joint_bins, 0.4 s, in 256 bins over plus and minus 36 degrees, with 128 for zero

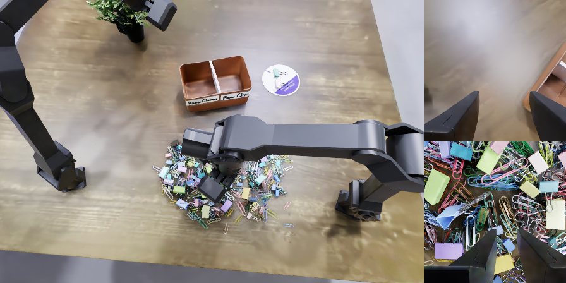R joints 15 109 84 -64 0 24, 45 -49 72, 0 1 -100, 85 -53 -1, 16. L joints 40 109 116 -65 4 6, 404 167 248, 43 -31 -85, -58 -81 0, 38. Camera -108 -23 678, 37 4 -93, 9 -100 0

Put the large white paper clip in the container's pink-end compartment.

149 126 122 130 128 161 50 128 128 128 128 128 128 115
